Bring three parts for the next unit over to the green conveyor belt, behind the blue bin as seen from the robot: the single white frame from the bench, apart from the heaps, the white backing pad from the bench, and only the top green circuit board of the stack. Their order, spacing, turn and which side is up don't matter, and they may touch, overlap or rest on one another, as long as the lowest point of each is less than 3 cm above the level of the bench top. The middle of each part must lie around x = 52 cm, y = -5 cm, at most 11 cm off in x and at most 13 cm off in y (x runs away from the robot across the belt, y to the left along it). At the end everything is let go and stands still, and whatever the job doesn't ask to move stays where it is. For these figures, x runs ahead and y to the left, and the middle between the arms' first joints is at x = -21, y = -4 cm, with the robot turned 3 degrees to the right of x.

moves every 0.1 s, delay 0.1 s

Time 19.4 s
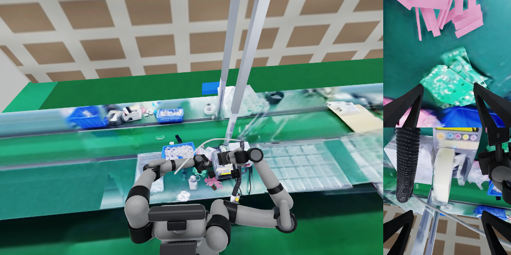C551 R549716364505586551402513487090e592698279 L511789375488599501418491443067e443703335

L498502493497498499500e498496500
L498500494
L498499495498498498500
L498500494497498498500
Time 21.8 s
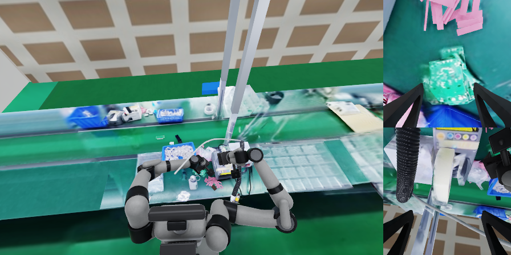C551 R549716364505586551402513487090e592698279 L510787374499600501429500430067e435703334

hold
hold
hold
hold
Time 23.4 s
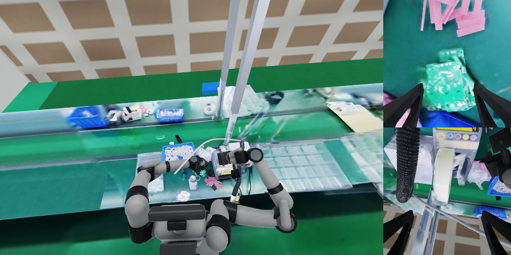C551 R549716364505586551402513487090e592698279 L509790374500600499430499428064e435705334

L503502502502500499494
L501504501502500500494
L502502502502500499494
L502502501502500499494
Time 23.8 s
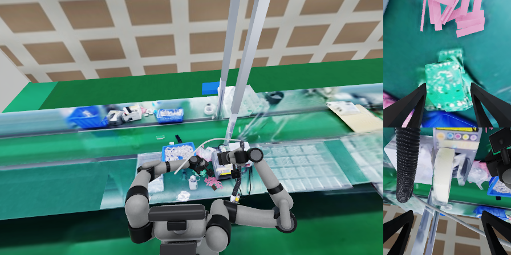C551 R549716364505586551402513487090e592698279 L509790374500600499430500428057e435705334

L502502501502500499494
L502502502501500499494
L502502501501500500494
L502502500501500500495
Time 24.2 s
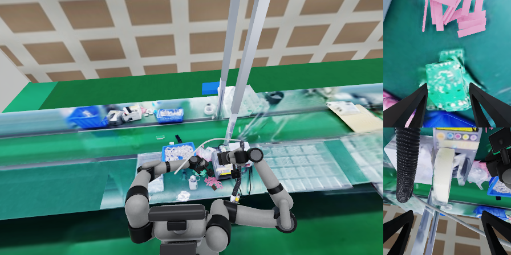C551 R549716364505586551402513487090e592698279 L509790374501600500430501428055e435705334

L501502501501500500495
L501502501501500500507
hold
hold
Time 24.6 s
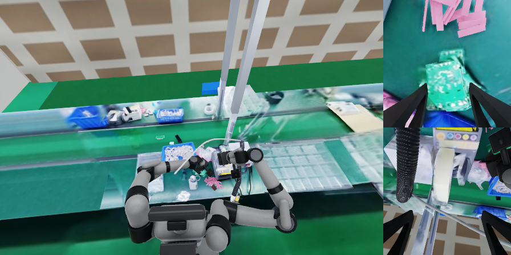C551 R549716364505586551402513487090e592698279 L509790374501600500430501428055e434705334

L501501501
L500500500500500500500
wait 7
L500496500499500499500
L501491500499501497500
L501490499497501493500
L500491500495501490500
L497493501493501487500
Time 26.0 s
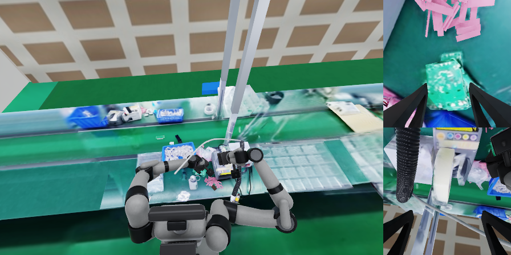C551 R549716364505586551402513487090e592698279 L511786374510599496429504430055e431706333

L496495497491501485500
L495491495491499485500
L493487494492498486500
L489477493493495490500
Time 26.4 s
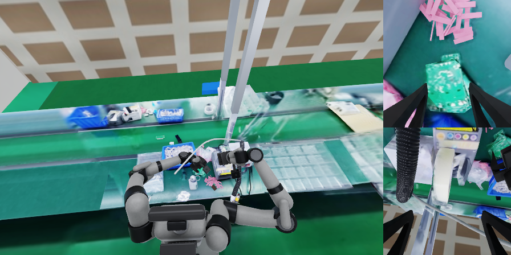C551 R549716364505586551402513487090e592698279 L510782371531594485430512430055e422707330

L485471493494493494500
L478461499496489499500
L471454507498485502500
L468457520501484505500
